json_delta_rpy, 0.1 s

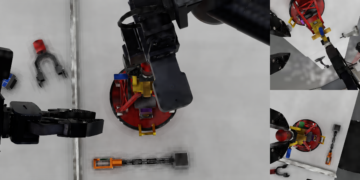R 454 -33 290, 1 0 -100, -21 98 0, 26. L 358 78 262, 0 -89 -45, -49 -39 78, 37. Camera 203 11 1071, 25 -2 -97, -8 -100 0

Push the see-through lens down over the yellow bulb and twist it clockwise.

{"right": {"position": {"x": 0.5, "y": 0.4, "z": -0.4}, "rotation": {"roll": 0.2, "pitch": 0.0, "yaw": -1.3}, "grip": 0.00}, "left": {"grip": 0.38}}
